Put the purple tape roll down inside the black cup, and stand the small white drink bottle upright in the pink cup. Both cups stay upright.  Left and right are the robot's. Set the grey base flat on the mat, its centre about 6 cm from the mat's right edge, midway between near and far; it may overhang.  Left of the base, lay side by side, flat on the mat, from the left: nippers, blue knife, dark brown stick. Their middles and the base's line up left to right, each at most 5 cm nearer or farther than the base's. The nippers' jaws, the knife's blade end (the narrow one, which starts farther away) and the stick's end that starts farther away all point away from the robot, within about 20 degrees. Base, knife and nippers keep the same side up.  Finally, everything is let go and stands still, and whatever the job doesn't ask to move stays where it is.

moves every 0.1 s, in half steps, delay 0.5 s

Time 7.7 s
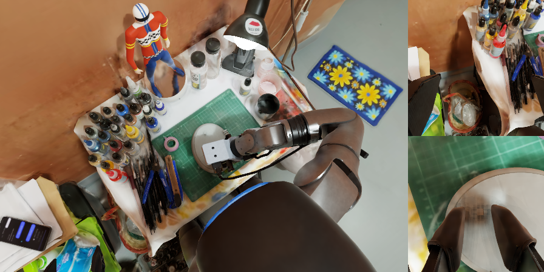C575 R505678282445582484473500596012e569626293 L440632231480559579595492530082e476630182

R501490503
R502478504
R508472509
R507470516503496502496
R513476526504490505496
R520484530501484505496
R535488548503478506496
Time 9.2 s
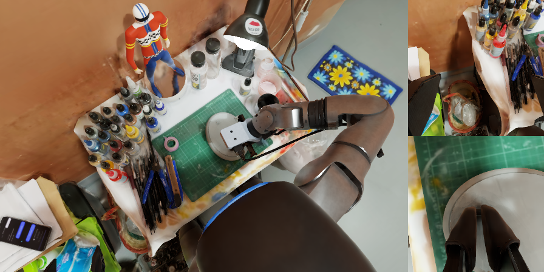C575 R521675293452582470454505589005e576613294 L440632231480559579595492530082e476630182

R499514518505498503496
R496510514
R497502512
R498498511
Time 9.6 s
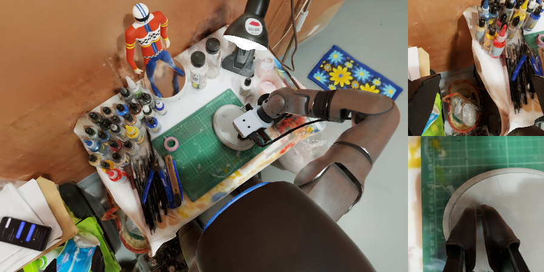C575 R527676299454582465444504583005e577612294 L440632231480559579595492530082e476630182

R498498511
R498496511
R498496511
R498496511
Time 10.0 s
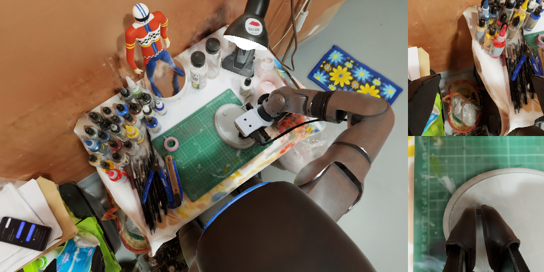C575 R527678299454581465443503582006e576614294 L440632231480559579595492530082e476630182

R498498511
R498498511
R498498511
R498496511
R498496511
R498496511
R498498511
R498498511
R498498511
R497496510
R497496510
R498496508
R498498508
R498498508
R498498508
R498496508
R498496508
R498496508
R498498508502502501517
R498498508502502501517
R498496508502502501512
R498498503
R498498503
hold
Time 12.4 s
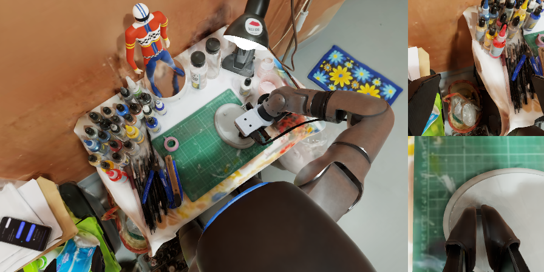C575 R527678300454582465443503582008e576614294 L440632231480559579595492530082e476630182

R499498502
R496480502502508501500
R495462501502518501500
R486454496499520502500
R477460496498520503500
R464472495498520503500
R458480497499522502500
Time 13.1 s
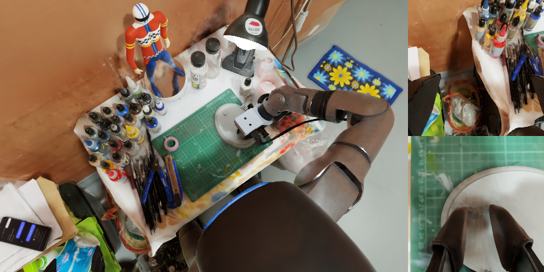C575 R527678301454582467445502583021e576613294 L440632231480559579595492530082e476630182

R440490495497530501500
R430496494497534501500
R409500494498546499500
R399502495499552497500
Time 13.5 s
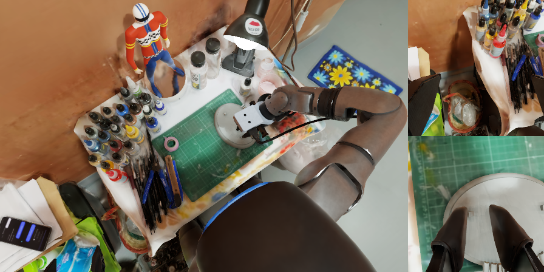C575 R525671301450582474455501589021e577610294 L440632231480559579595492530082e476630182

R385504491499552495500
R384508493499546490500
R394508496500538488500
R408510503500534488500
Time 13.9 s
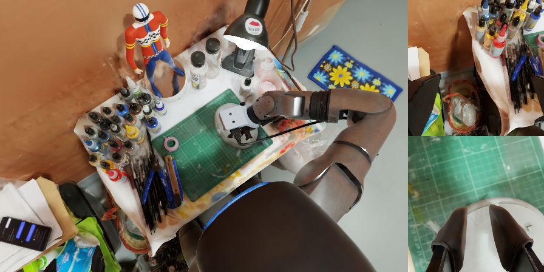C575 R511670300444581485474500597021e571616295 L440632231480559579595492530082e476630182

R434506506501526491500
R448502507501520494500
R474500506502510497500
R486496501
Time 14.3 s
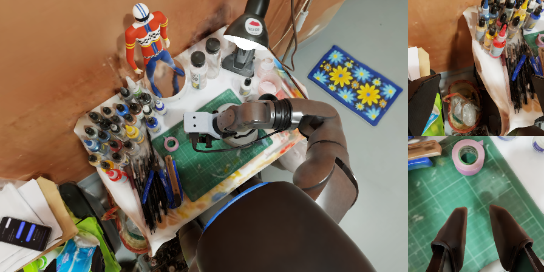C575 R488670297442582500501501600021e554629296 L440632231480559579595492530082e476630182

R495494501
R493492500
R491492499
R491492499
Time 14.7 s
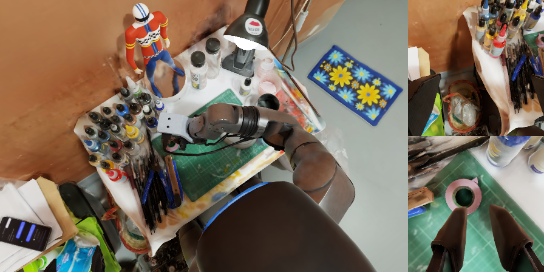C575 R478672298447585507514501599021e541634294 L440632231480559579595492530082e476630182

R492490498
R490490497
R490490497
R490490497
